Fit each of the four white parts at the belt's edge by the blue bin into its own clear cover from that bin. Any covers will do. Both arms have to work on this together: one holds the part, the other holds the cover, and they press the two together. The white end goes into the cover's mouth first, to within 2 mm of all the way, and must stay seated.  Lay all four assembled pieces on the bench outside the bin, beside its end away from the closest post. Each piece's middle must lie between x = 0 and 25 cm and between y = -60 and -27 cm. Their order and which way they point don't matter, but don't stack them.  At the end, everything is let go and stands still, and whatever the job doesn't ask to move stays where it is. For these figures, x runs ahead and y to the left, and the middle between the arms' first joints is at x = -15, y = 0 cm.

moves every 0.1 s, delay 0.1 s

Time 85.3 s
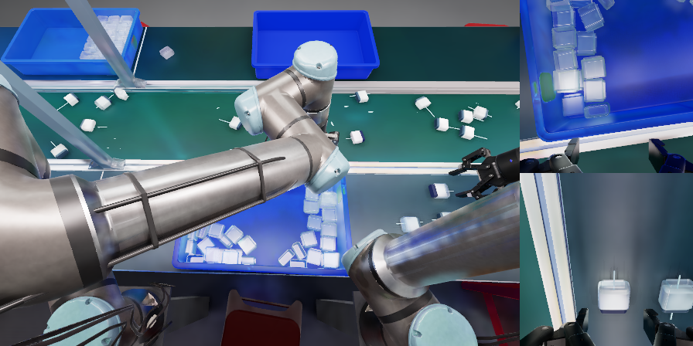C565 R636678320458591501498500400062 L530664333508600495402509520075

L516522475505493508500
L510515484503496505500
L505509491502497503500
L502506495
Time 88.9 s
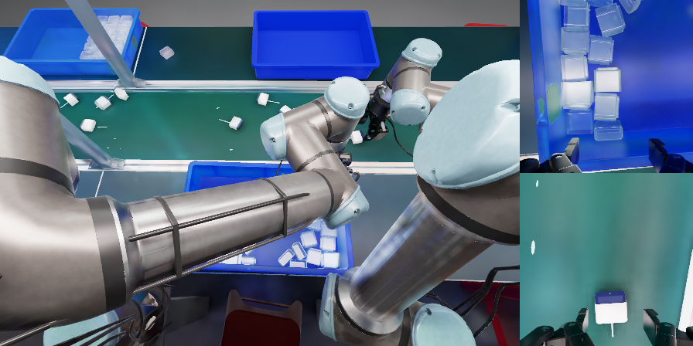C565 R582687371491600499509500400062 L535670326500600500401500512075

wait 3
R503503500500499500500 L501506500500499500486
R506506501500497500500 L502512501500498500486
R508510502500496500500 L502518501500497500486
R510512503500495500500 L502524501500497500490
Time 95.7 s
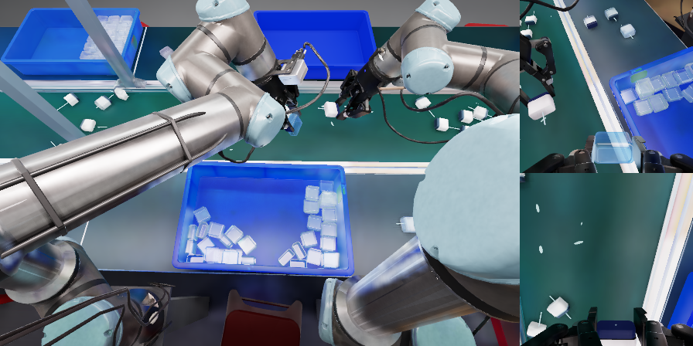C565 R551656369461592499507502400042 L517636346548587490461510408043

R438456492499505516490 L463459536489481476490
R438456492499505516490 L463459536489481476490
R438456492498505516490 L463459536489481476490
R438456493498505516490 L463460537489481477490
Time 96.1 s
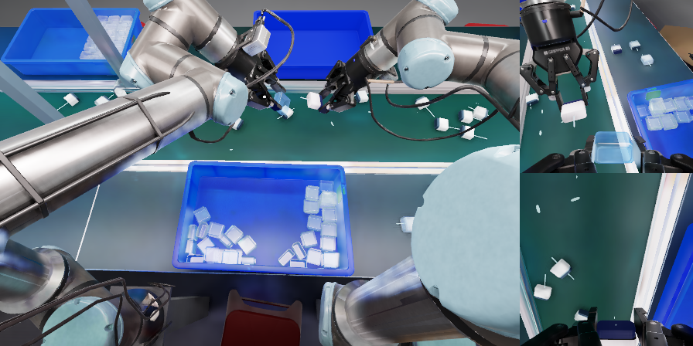C565 R536645367449586500503502400042 L509626355566575492479508403043

R438456493498504516490 L463461537489481477490
R447455495499503512490 L472464528492485483490
R456455496499502509490 L480467519494490488490
R467458498500501505490 L488472510497494493490
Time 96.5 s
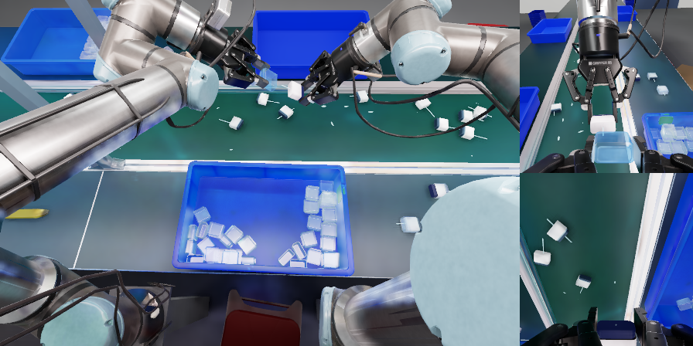C565 R522634366438579501499500400042 L501616364579561497495502400043

R475462499 L494475505498497497490
R482469500 L497479502
R486475500 L498483501
R490482500 L499488501
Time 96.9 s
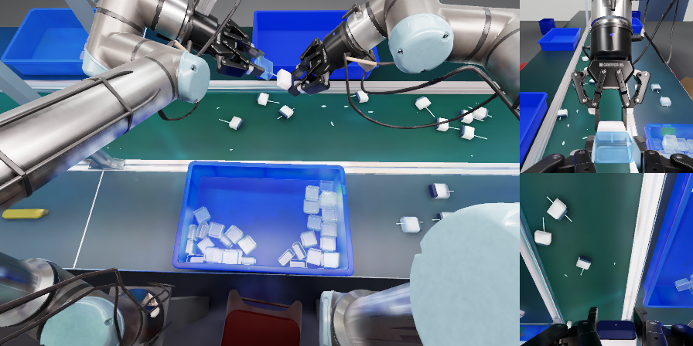C565 R515625365436577501498500400042 L499610365582558499498500400043

R493487500 L499491500
R495492500 L500495500
R497496500 L500497500
R498498500
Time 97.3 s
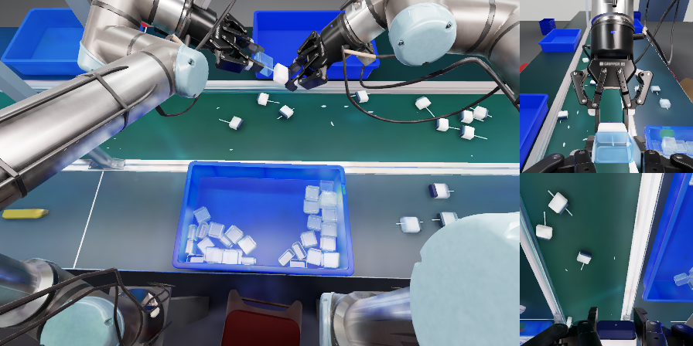C565 R513621365436577501498501400042 L499607366582558499498500400043

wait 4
R498500501
R496499501
R495498501
R493496501
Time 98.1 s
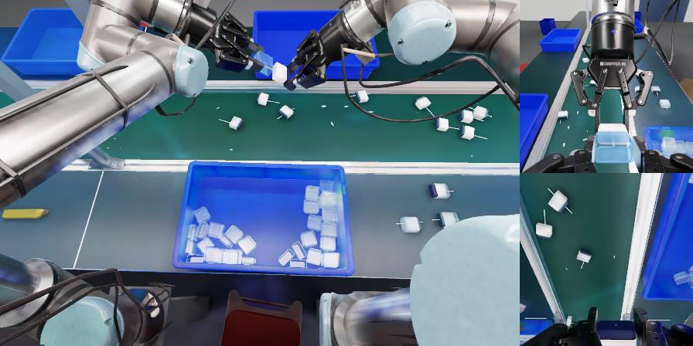C565 R513620365436577501498501400042 L499607366582558499499500400043

R492495501
R492495501
R493495501
R494496501
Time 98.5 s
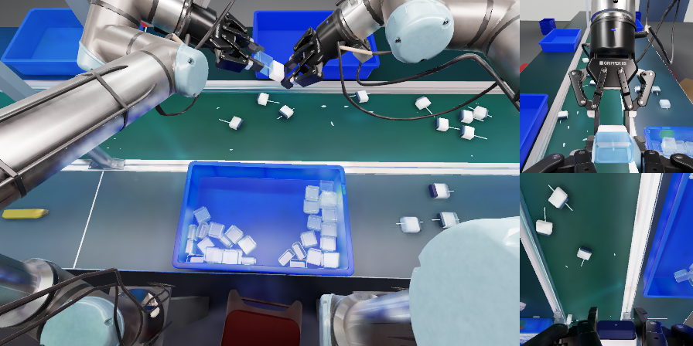C565 R511619365436577501498501400042 L499607366582558499499500400043

R495497501
R495497500
R495498500
R495498500
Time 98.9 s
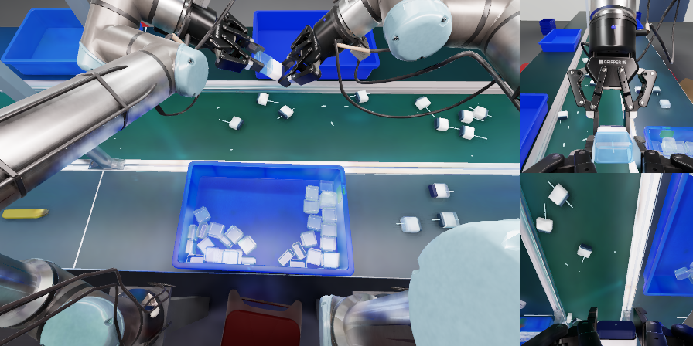C565 R509618366436577502498501400042 L499607366582558499499500400043

R495498500
R497498501
R498499501
hold
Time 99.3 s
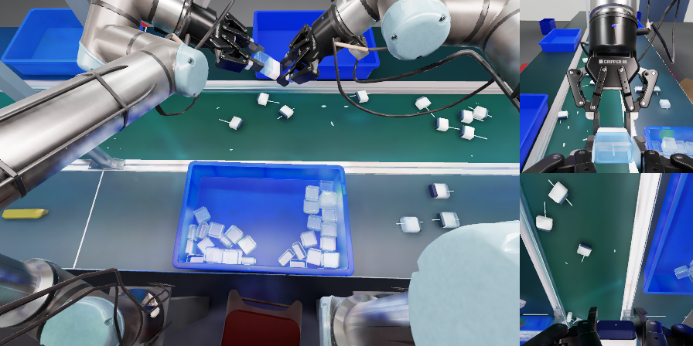C565 R508617366436577502498501400042 L499607366582558499499500400043

hold
R498499500
R495498499
R494496499
R492495499
R491494500
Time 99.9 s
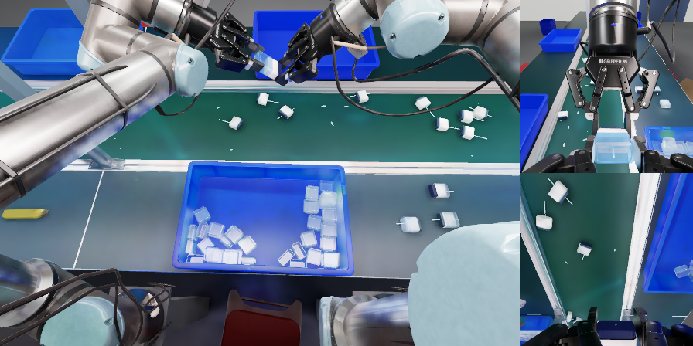C565 R508617366436577502498500400042 L499607366582558499499500400043

R491494500
R491494500
R491494500
R493495500
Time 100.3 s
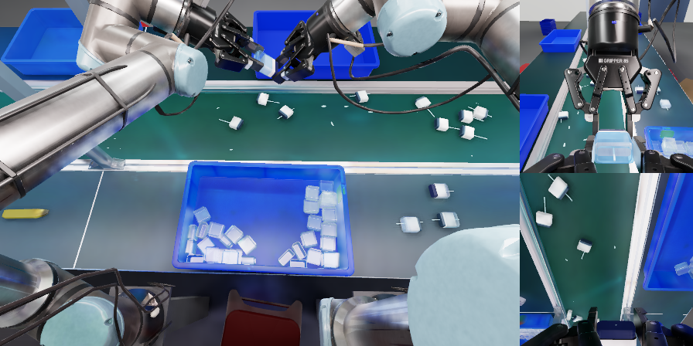C565 R506615366436577502498501400042 L499607366582558499499500400043

R493496500
R494497500
R495498500
R496498500
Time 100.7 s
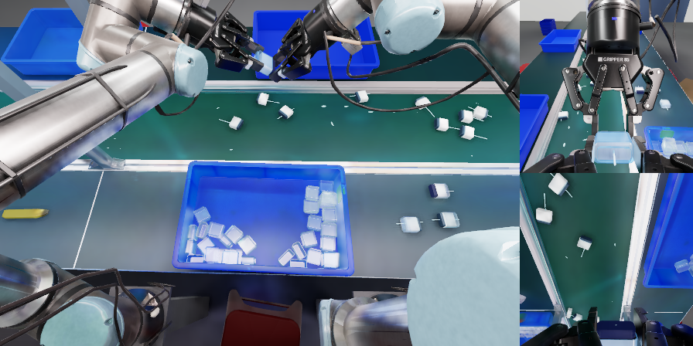C565 R504614366436577502498501400042 L499607366582558499499500400043

R496498500
R496498499
R496498499
R496498499
R496498499
R496498499
R496498499
R497498499
R497497499
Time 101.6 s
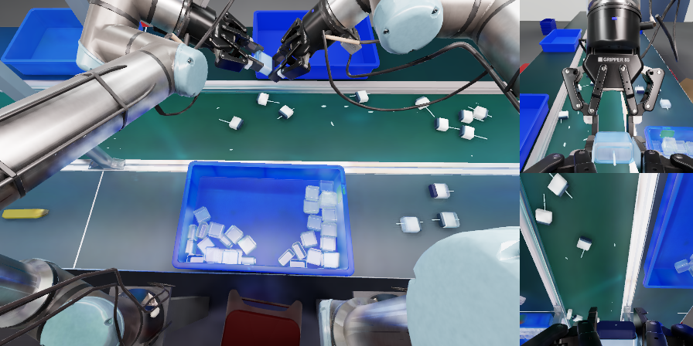C565 R504614366436577501498500400042 L499607366582558499499500400043

R497498499 L500501500500501500532
R497498499 L500501500500501500532
R497498499 L500501500500501500532
R497498499 L501501500500500499532
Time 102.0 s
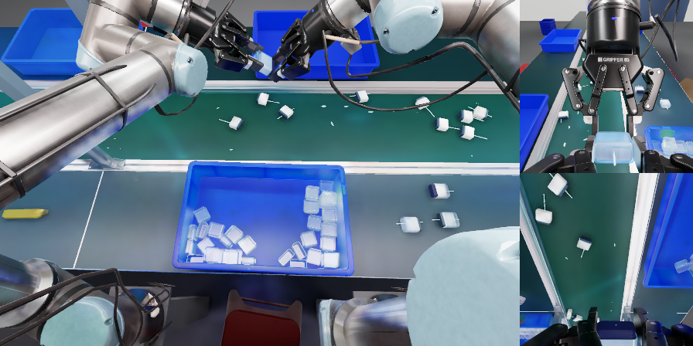C565 R503614366436577501498500400042 L499607366582558499498500400045

R498498500 L501501500500500500529
L501499500500500499515
hold
hold
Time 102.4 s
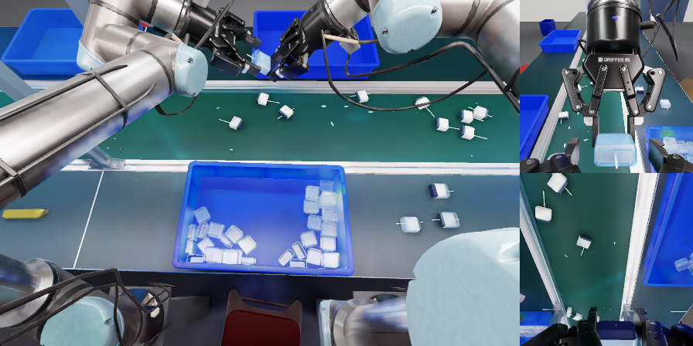C565 R503614366436577501498500400042 L499607366582557499498501400075

hold
R510507502501500499490
R536526507503501495490
R575554511506503490490
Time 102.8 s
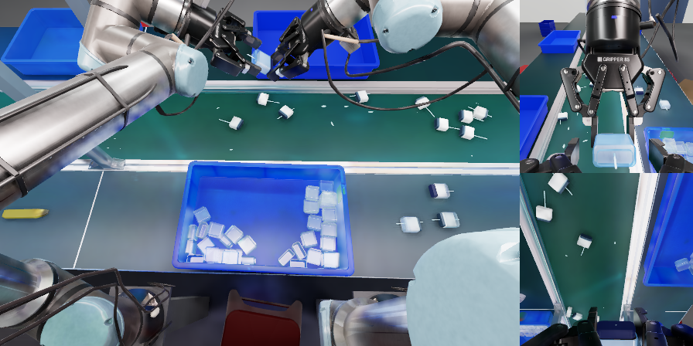C565 R503614366436577502499501400042 L499607366582557499498500400075

R621585510508504483490
R607575507507503485490
R639594496507504480490
R606571492504503485490
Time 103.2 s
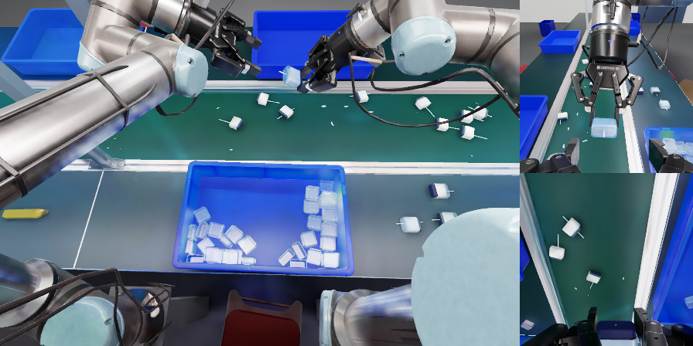C565 R525629368445583508497507400042 L499607366582557499498500400075

R636591475503503480490
R604570476502502485490
R632589454501502480490
R601568460500501485490
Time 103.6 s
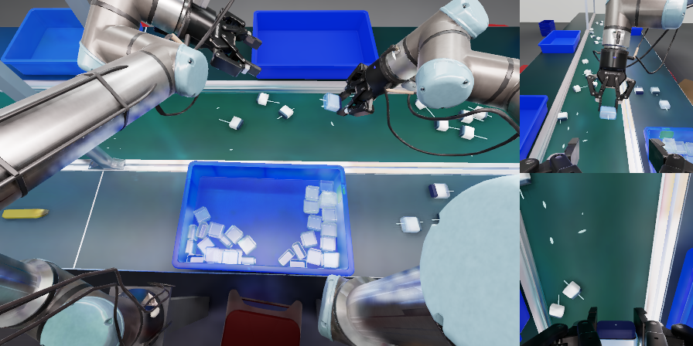C565 R551647366456589511496511401042 L499607366582557498498500400075

R622583436498501481490
R591562447498501485490
R604573423495500482490
R577555437495500487490
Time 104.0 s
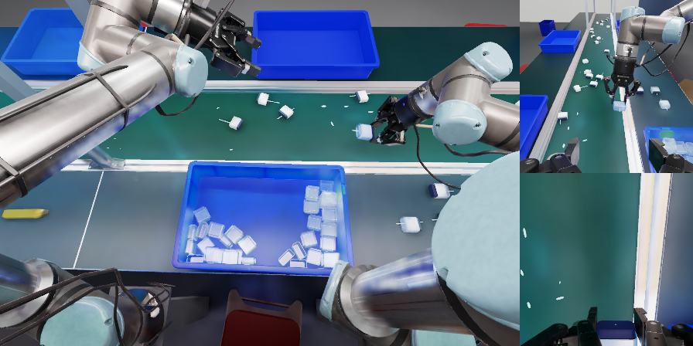C565 R581667353471595512496511401042 L499607366582557499498500400075

R583561417493500485490
R578561406491500485490
R560548423493500489490
R550543424492500490490
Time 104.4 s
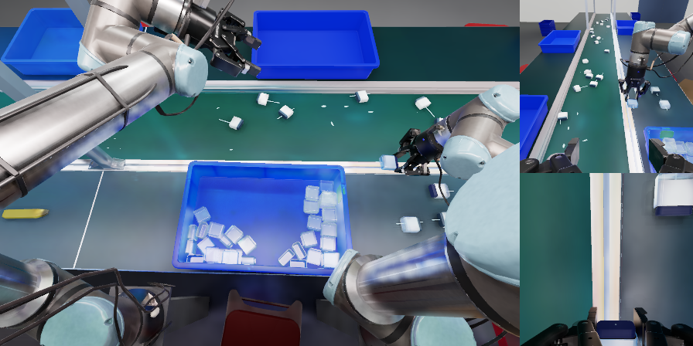C565 R601681334483598507498506400042 L499607366582557499498500400075

R535532439494500493490
R523522457495500495490
R514513472497500497490
R507507484
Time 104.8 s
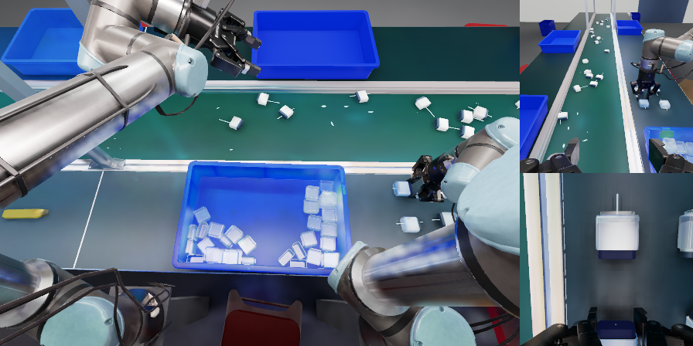C565 R611690319490599501498501400043 L499607366582557499498500400075

R503504492
R501502496
R501501497
R500501498
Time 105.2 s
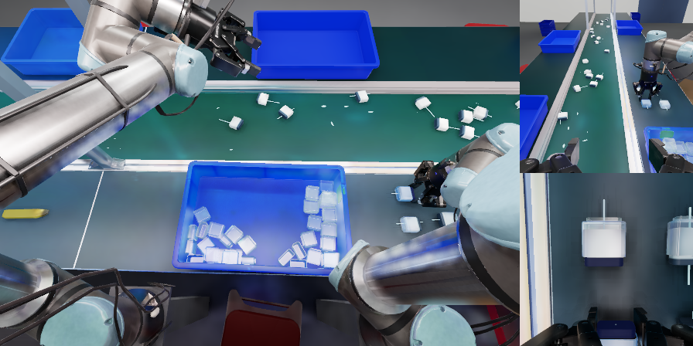C565 R612691317491600500498500400042 L499607366582557499498500400075

hold
hold
R500500501500500500520
R500500501500500500520
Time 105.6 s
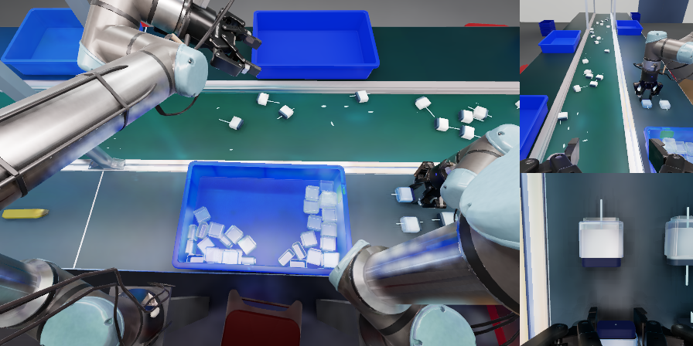C565 R612691316491600500498500400042 L499607366582557499498500400075

R500500501500500500520
R500500501500500500520
R500493501500500500517
R500487501
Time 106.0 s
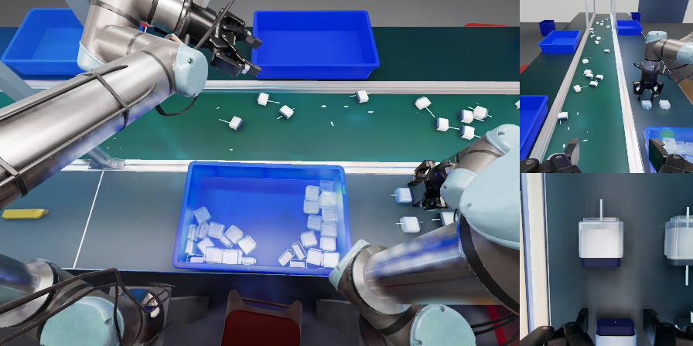C565 R612691316491600500498500400062 L499607366582557499498500400075

R500469500
R500454500
R500438500
R500427500
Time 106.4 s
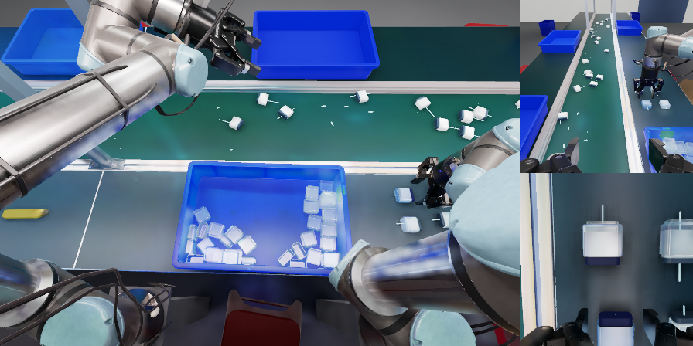C565 R613685316491600500498500400062 L499607366582557499498500400075

R499441500
R499458499
R499475499
R499487499
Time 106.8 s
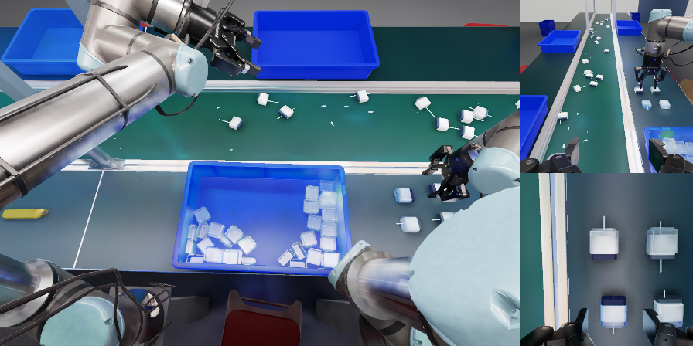C565 R613671316491600500498500400062 L499607366582557499498500400075

R500494500
R500497500
hold
hold
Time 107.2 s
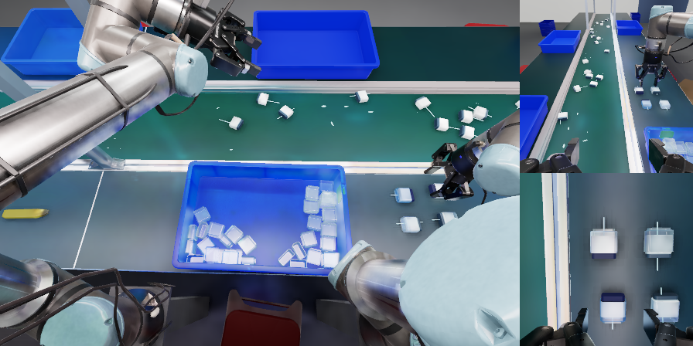C565 R613669316491600500498500400062 L499607366582557499498500400075

hold
hold
hold
hold
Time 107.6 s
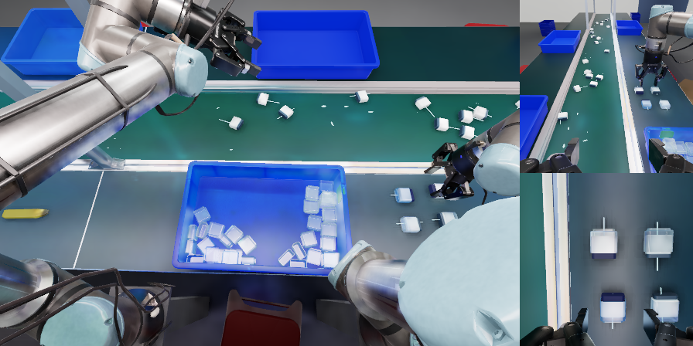C565 R613668316491600500498500400062 L499607366582557499498500400075

hold
hold
hold
hold
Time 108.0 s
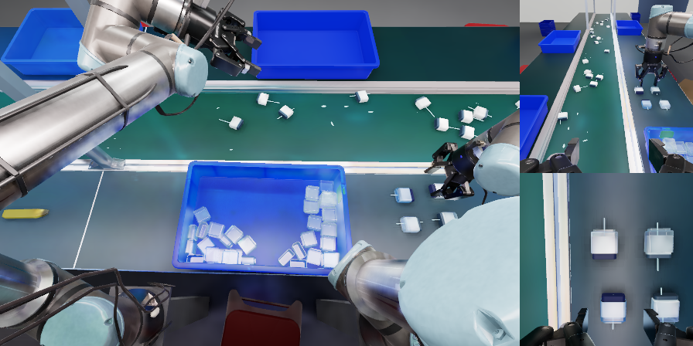C565 R613668316491600500498500400062 L499607366582557499498500400075

hold
hold
hold
hold
